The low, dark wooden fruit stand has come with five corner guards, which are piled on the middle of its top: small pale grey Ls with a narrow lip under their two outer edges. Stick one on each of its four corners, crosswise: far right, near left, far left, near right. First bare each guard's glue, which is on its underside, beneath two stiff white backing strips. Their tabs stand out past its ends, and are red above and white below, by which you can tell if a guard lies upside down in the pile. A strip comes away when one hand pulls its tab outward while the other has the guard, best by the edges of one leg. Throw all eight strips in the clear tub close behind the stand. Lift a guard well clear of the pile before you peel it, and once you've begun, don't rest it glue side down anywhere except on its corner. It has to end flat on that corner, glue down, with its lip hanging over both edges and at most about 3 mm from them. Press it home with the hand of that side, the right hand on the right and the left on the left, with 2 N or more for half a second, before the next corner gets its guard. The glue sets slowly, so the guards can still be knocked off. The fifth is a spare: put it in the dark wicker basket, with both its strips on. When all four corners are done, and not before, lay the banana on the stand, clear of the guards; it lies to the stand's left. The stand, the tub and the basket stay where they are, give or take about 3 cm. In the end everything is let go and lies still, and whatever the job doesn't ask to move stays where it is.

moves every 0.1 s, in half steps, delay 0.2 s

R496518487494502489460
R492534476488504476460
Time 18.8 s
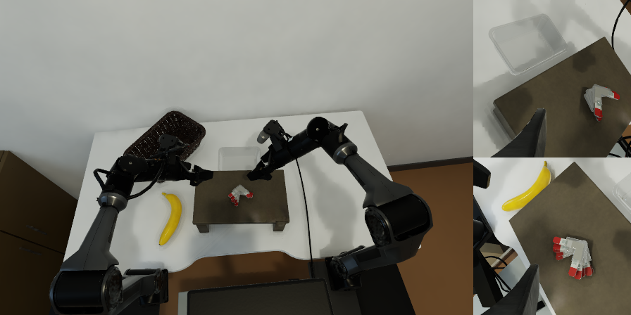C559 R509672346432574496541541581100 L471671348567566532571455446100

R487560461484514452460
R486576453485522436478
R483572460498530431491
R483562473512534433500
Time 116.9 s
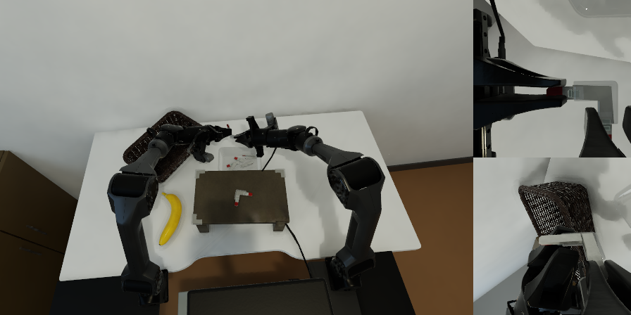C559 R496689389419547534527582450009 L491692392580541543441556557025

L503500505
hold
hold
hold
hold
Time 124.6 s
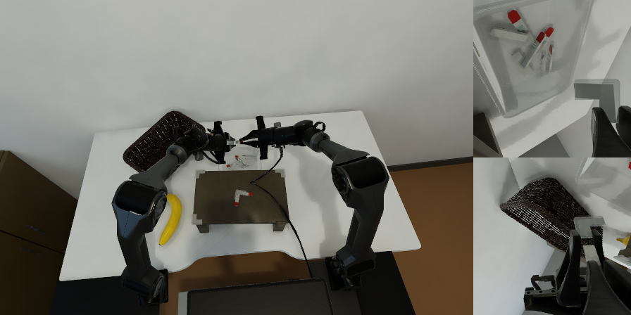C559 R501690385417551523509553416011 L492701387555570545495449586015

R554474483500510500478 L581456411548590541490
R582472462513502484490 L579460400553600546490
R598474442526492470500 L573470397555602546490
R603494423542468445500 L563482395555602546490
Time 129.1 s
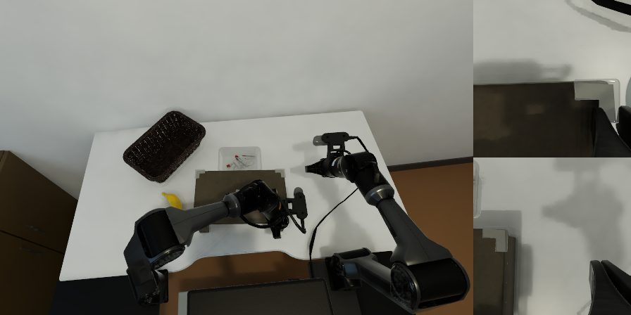C559 R562683354495589546599500511004 L535704317531595501498501400015

L499500504
L499500504
hold
hold
hold
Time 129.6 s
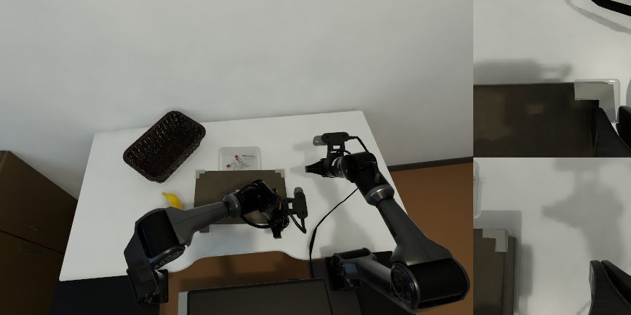C559 R562683354495589546599500511004 L535704317531595501499502400015

hold
hold
L498500502
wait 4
L498502500500502502514
L498502500500502502512
L500500500500502502508
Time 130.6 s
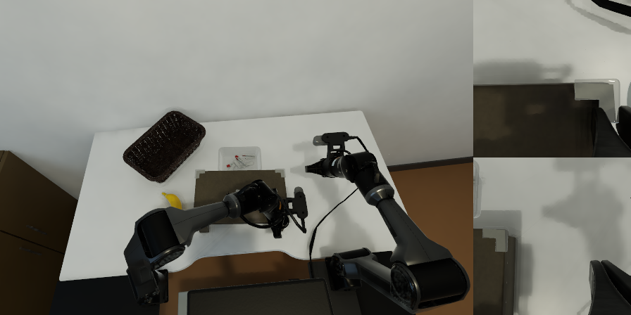C559 R562683354495589546599500511004 L535704317531595502499502400016

hold
L500494500
L500488498
L500478500
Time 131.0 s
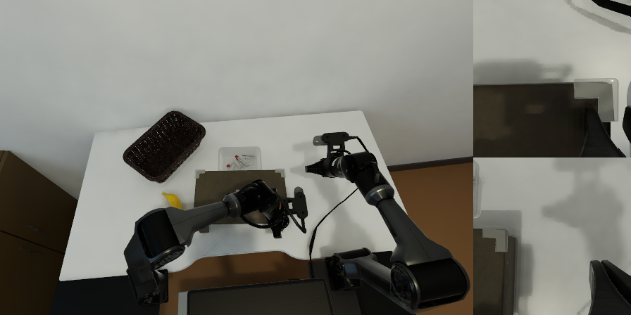C559 R562683354495589546599500511004 L535704317531595501499502400025

L500472500
L494472501501500496500
L485474503500500490500
L475478506500500488500
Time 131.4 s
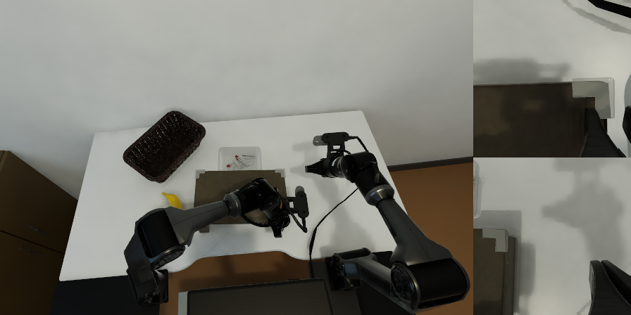C559 R562683354495589546599500511004 L535702317530595501498501400025

L470486507500500486500
L481490503500500488500
L494490501500498490500
L502490500501498494500
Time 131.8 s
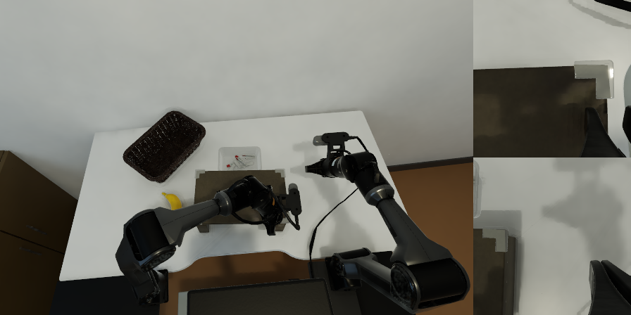C559 R562683354495589546599500511004 L531700318534594501498502400025

L502492500
L502492498
L502492498
L502494498
L502496498
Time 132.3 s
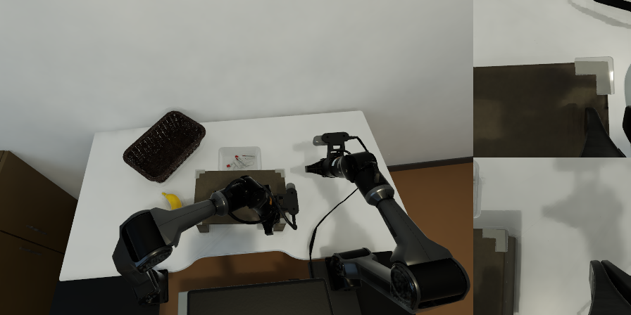C559 R562683354495589546599500511004 L530700318536593501497502400025

hold
hold
hold
L485496518500502500518
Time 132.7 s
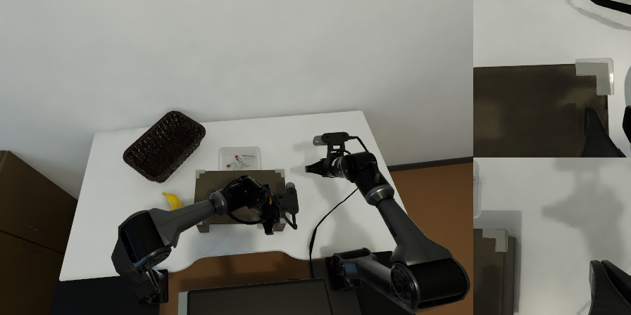C559 R562683354495589546599500511004 L530699319536593502498503400025

L467490535502506502518
R478510488498488500500 L431488567503512507510
R456520476496476499500 L401486588502518511500
R417538443490454498500 L380490594500524510500
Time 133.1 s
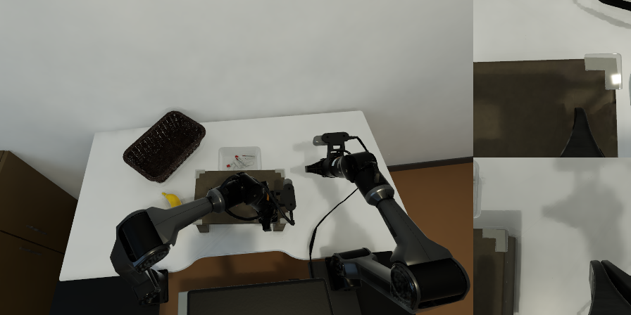C559 R562683353495589546599500511004 L527698322537593502498503400043

R387552417486436498500 L372494591496526509500
R381558392485424495500 L393498566495526507500
R387560378485422495500 L417504544493522505500
R412556379487428496500 L456508521493514503500
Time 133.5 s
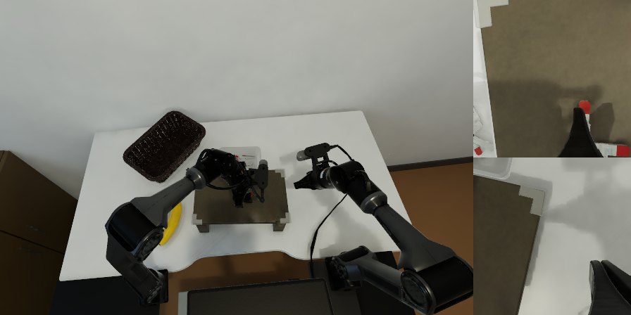C559 R549690343486591538593499536004 L508697338533595499488503401043

R433554387489434496500 L483510505493510503500
R459546422492456499500 L496506499496506501500
R475540455496474499500 L500506498496504501500
R485534481498488502500 L500506498496504501500
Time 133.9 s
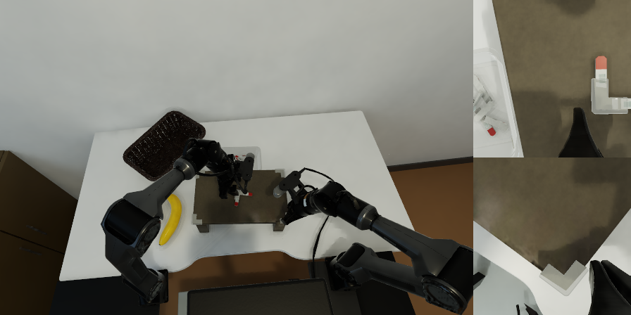C559 R535700323477595523571500570004 L500697342532595496482501402043

R489534492 L500506498496504501500
R493530495 L498504498
R495526495
R495524495
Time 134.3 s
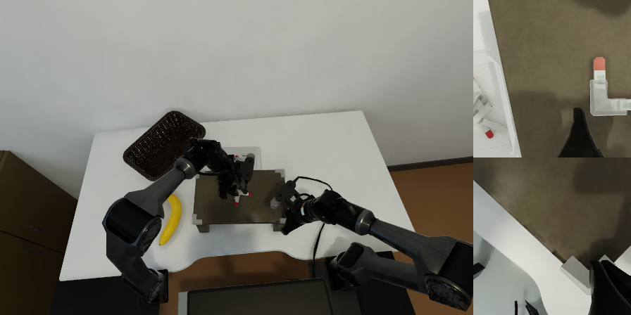C559 R533704319475594522566500575004 L501697342531595494481500402043

R495522495
R493522495
R493522495
R493522495
R495522495
R495522495
R495522495
R493522495
R493522495
R493522495
R495522495
R495522495
R495502495 L508506499500500500480
R495482495 L516512499502500500480
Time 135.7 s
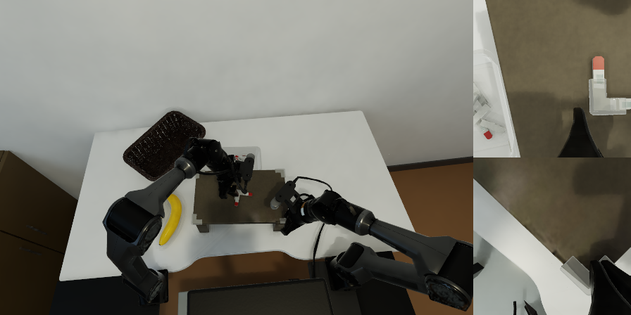C559 R533704319475594522565500576004 L500697342531595493481499402043

R495464495 L529522497504498499490
R495450493 L540530495505498497500
R495460493 L533534496
R497478493 L523534496
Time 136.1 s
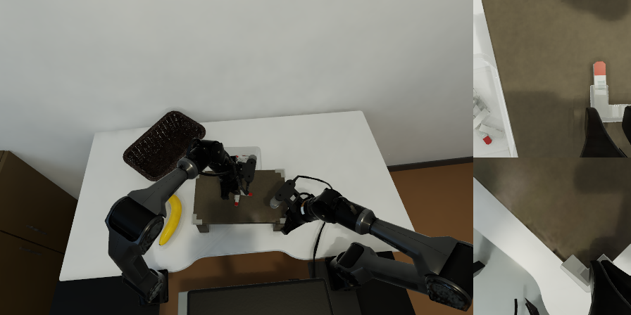C559 R533702319475595521565500576004 L503699341531595493480500402025

R497492493 L511526496
R495496493 L507520497
R495494495 L505514497
R495494495 L503510496
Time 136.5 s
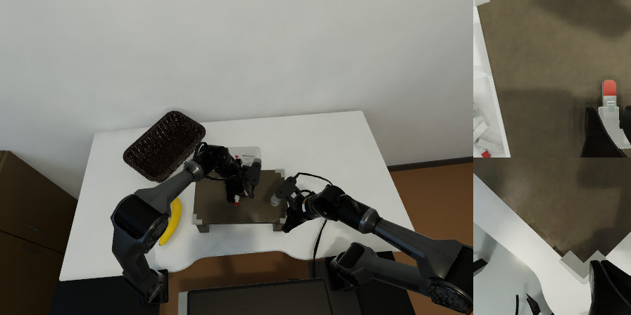C559 R533699319476595521565500576004 L506703341532594494481501402025

R496496497 L503508494
R496498497 L503508494
L503506496
hold
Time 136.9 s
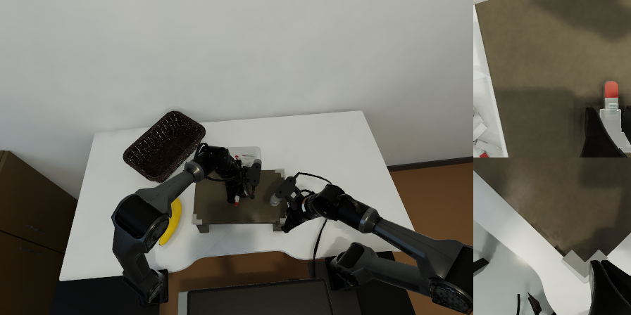C559 R533698319475595520565501576004 L506704341532595494481501402025

hold
hold
hold
R507494517502510500540 L500500500502500500484
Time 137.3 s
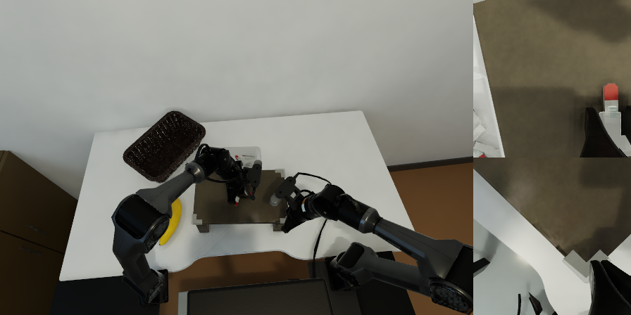C559 R533698319475595520565501576004 L506704341532595495481501402025

R514488535504520503540 L500500500502500500484
R534476571508540503525 L500500500500500500492
R552466597509556506506 L498500500500500500494
R572460610511566506500 L498492500500500500494
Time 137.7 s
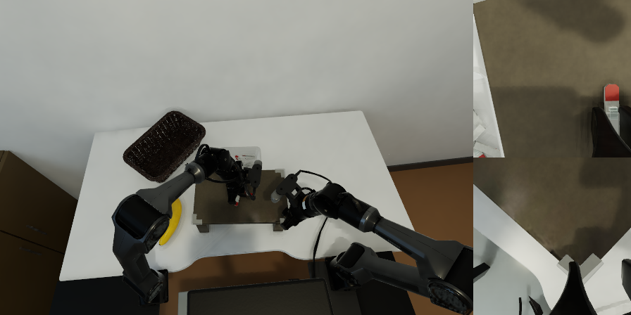C559 R534696322475594523570501572040 L507705341532595495481501402015

R588462611511568504500 L498486500500500500494
R603462604512568502500 L498478500
R613462597512566500500 L498468500
R598470576510554500500 L486462522500484500490
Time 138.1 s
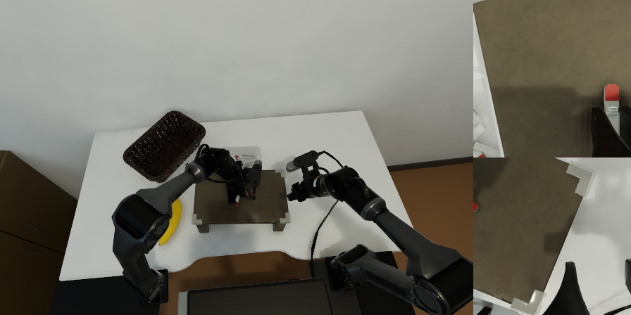C559 R545688340481591537591502542043 L506705341532595495482501402015

R582478555508542499500 L474462546500466502490
R549490531504524499500 L442456589497432504490
R527498517502512498500 L414450621495404503490
R512504510 L391454635493386503490
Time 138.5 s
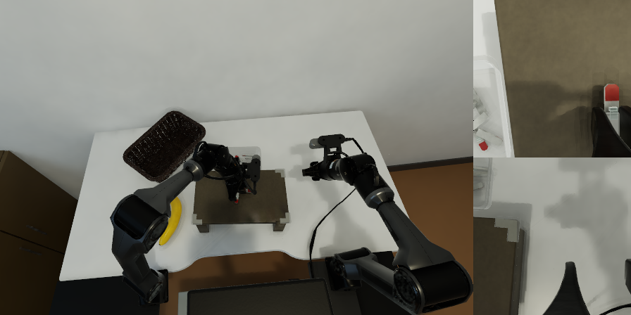C559 R560683352492589546599501514043 L505701345532595497494499400015

R509506508 L376462636492378501490
R509506508 L366474628490376498490
R509506508 L357478621491378496490
R507504507 L348482611493378495490
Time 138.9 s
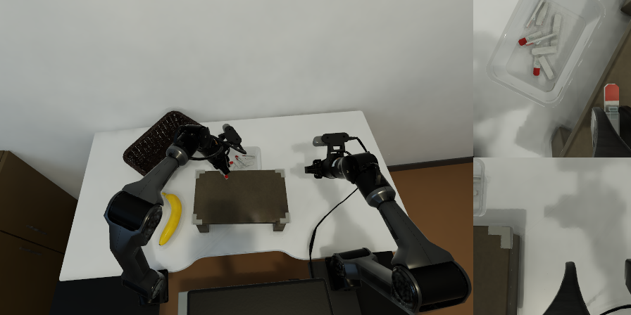C559 R561682353494588546599501511043 L487694367528595513555495416015

R505502505 L342484602493380493490
L334490590495380491490
L329494583497380491490
L329506569499386492490
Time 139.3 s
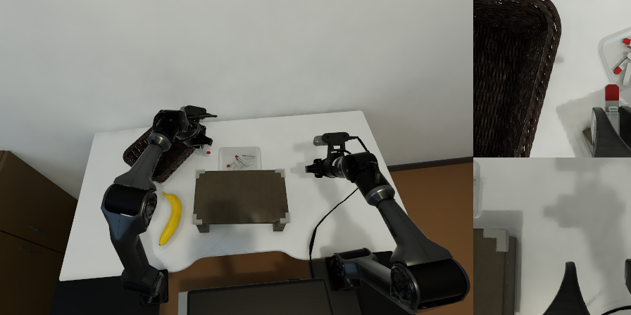C559 R562683354495588546599500510043 L461693386518595525595490472015

L333516560501392492490
L375552543503422496490
L415584532504450499490
L456610521504478503490
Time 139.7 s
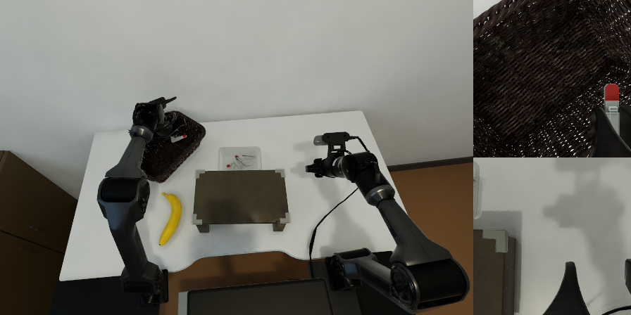C559 R562683354495588546599500510043 L433696396504595530592485535015

L480626511504492503490
L487610506
L489590506
L490556508
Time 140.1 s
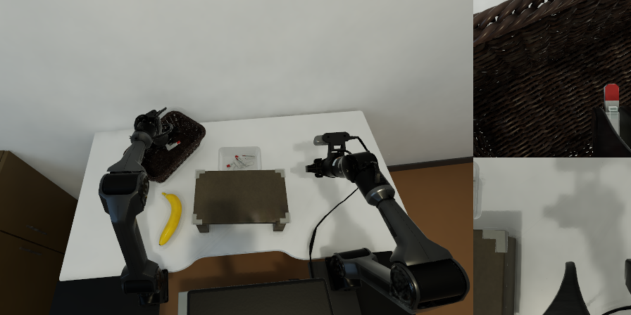C559 R562683354495588546599500510043 L426715397500595530586484549015

L490536508
L491516506
L491504506
L491500505
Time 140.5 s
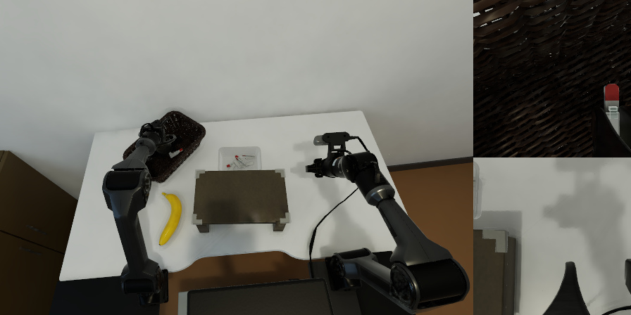C559 R562683354495588546599500510043 L426726397500595531585484550015

L491498505
L491498505
L491498505
L491498505
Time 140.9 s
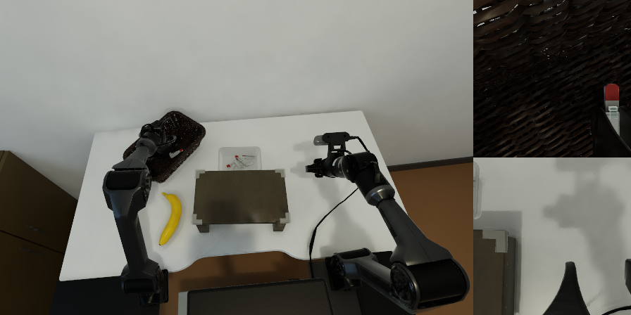C559 R562683354495588546599500510043 L426726397500595532585484549015

L495498503
L497498504
L497498504
hold
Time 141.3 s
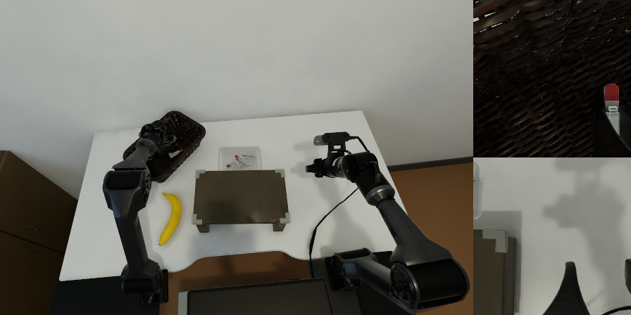C559 R562683354495588546599500510043 L425726398499595532586485549015

hold
L498496502
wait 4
L502498502500500500514
L500498502500500500512
L500500500500500500508
hold
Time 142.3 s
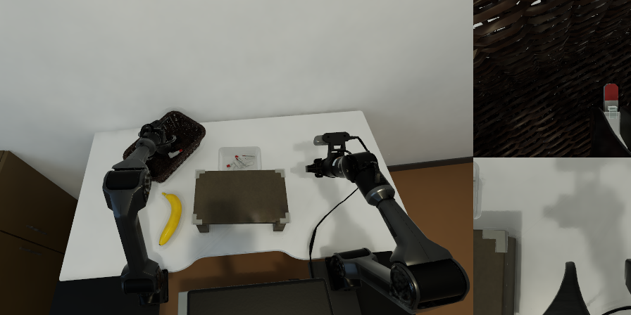C559 R562683354495588546599500510043 L425726398499595532586484549021

L500490498498500500532
L500478498498500500532
L500440498498500500519
L500404500
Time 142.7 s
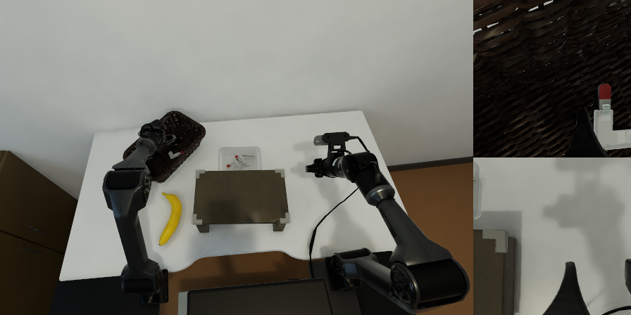C559 R562683354495588546599500510043 L425725398499595532586484549046

L501364496
L504342489
L509362449496514497500
L515390413492526497500
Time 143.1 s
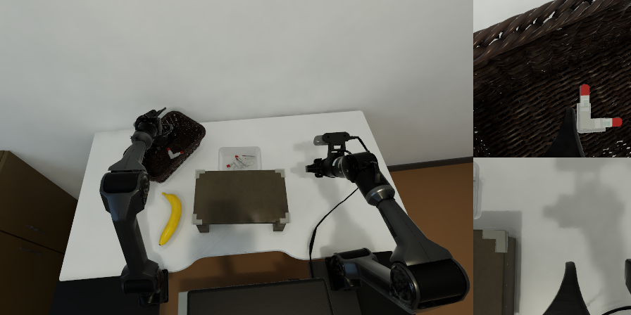C559 R562683354495588546599500510043 L424710399498595532586485549057

L522434376489540494500
L529468349487548494500
L536492334487552492500
L540500330492554490500
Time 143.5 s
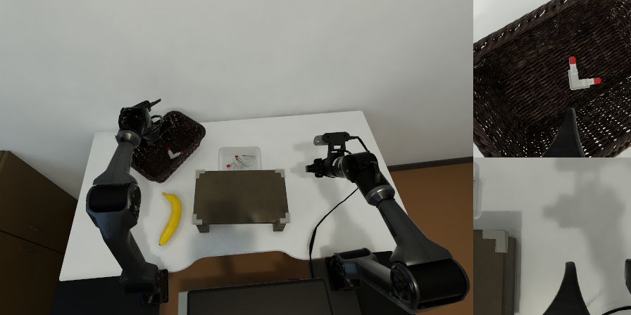C559 R562683354495588546599500510043 L426692387503595531592485536057

L544508331496554489500
L546516333500552490500
L548530342504550489500
L549540348508548489500
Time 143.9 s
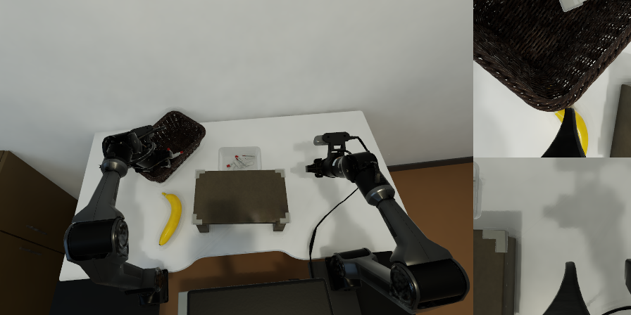C559 R562683354495588546599500510043 L432692359516596522598482508057

L540572387508538491500
L532600424508528491500
L519598461505514495500
L507582481505504497500
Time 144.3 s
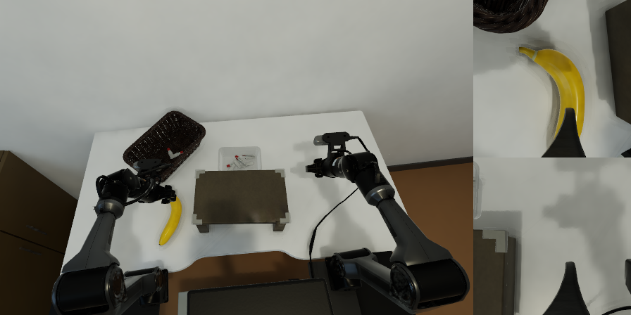C559 R562683354495588546599500510043 L440700335526595519596477482057

L503548494
L503526496
L505512497
L505510493
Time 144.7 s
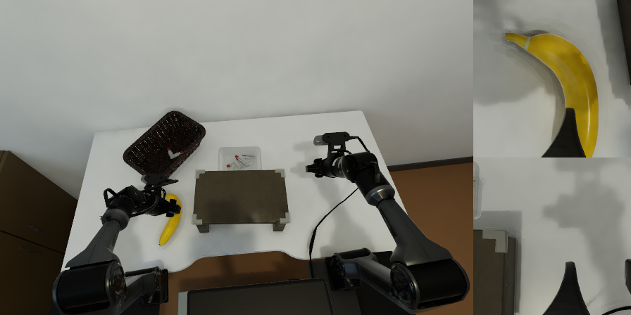C559 R562683354495588546599500510043 L441711332528594521595477477057

L506510491
L505508493
L503504496
hold
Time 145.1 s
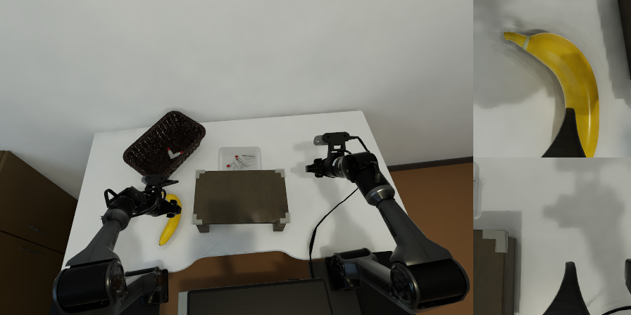C559 R562683354495588546599500510043 L441712332529594521595476478057

hold
hold
L505514505499494496500
L510528510500486490500
L512550512500476488500
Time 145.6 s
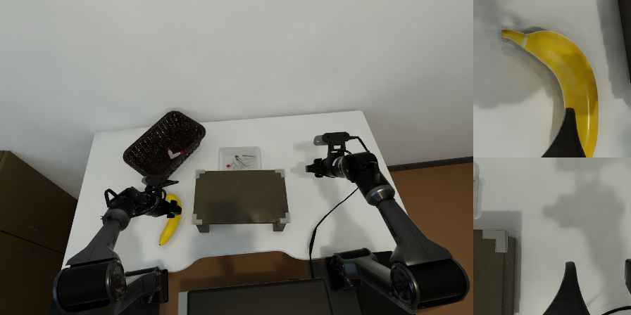C559 R562683354495588546599500510043 L441713332529593520594475479057

L509564516500468486500
L504560513500474490500
L498550510501484496500
L497534506500492500500
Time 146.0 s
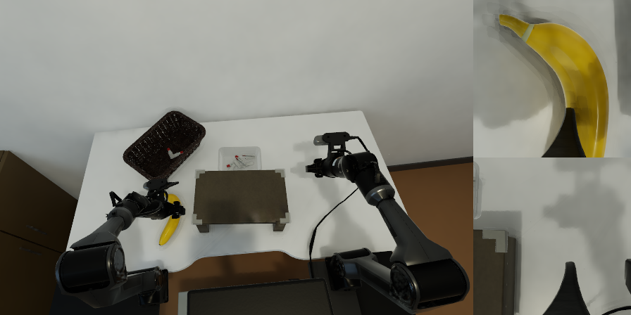C559 R562683354495588546599500510043 L443722333533592523594468492057

L498526502
L500514500
L502506500
L502500500502502500469
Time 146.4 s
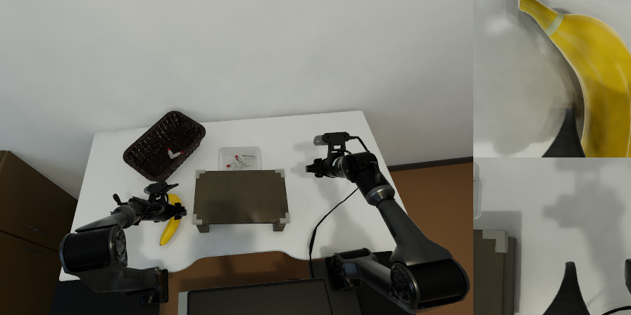C559 R562683354495588546599500510043 L442728334532591525594467498057

L502500498500502500469
L502500498500502500482
L502498498500502500489
L502498498500502500490
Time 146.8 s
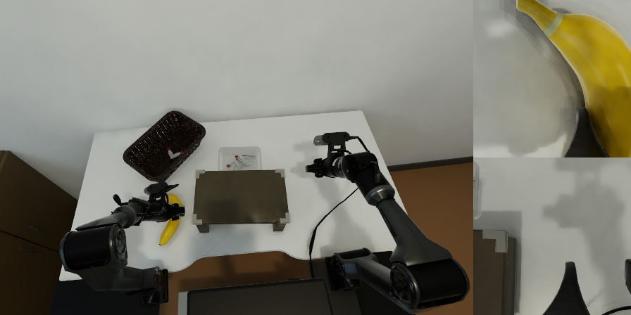C559 R562683354495588546599500510043 L442728334532591525594467498038

L502500498500502500490
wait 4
L502486502
L503472505502500498490
L508432512503502494490
L514394523506504491490
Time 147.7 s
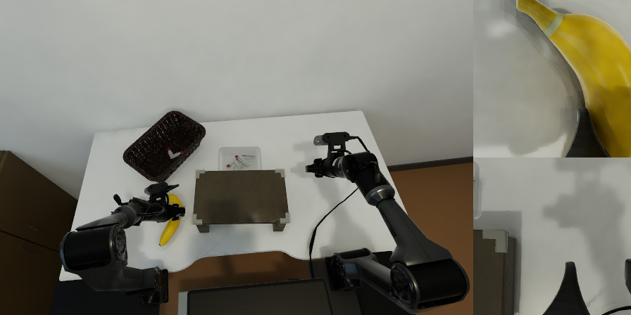C559 R562683354495588546599500510043 L442728333532592525595468497038

L509366516503502492490
L504354503
L519370493497512504490
L534390490495524507490
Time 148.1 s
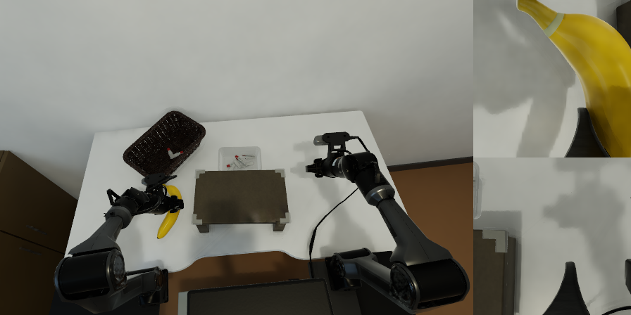C559 R562683354495588546599500510043 L444712336535590526593465493038

L581424492497548506490
L618448497499566504490
L643466495500578502490
L650476492500584500490
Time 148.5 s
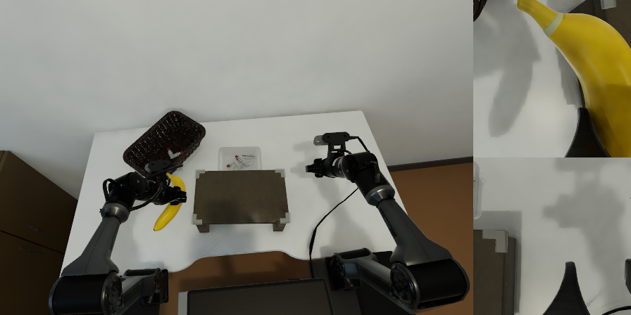C559 R562683354495588546599500510043 L453696335537591518592467477037

L645486495500582500490
L640494500500580500490
L640504498500578498490
L641510493500578498490
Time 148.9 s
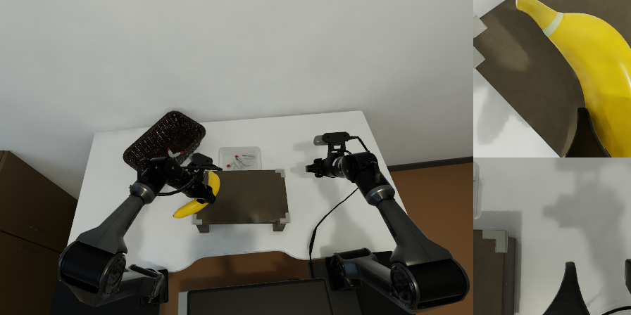C559 R562683354495588546599500510043 L479693335539592499571469437037

L622520487501566496490
L602528484499554496490
L561530488499532496490
L531528495499516496490
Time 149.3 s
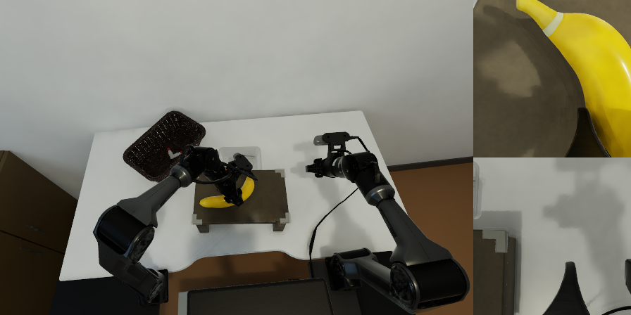C559 R562683354495588546599500510043 L502698333535592483540469413037

L516518501499504496490
L509510504
L506506503
L506502503
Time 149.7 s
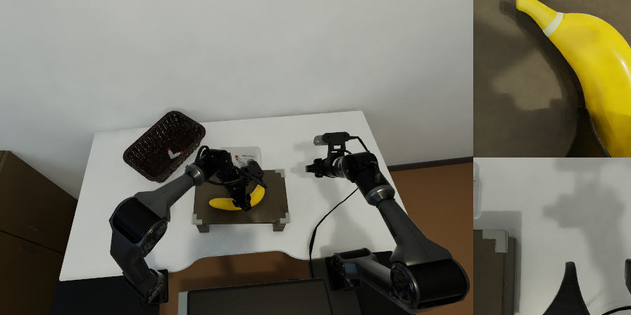C559 R562683354495588546599500510043 L507702331533592478529468410037

L504502503
L504502503
L504502503
L504502501
